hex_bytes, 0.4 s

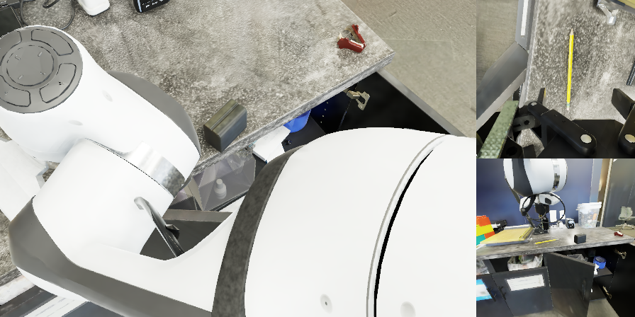R -227 565 289, -24 94 26, -66 -35 67, 87. Camera 679, 0 89 46, 100 0 0

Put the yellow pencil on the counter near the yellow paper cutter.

done
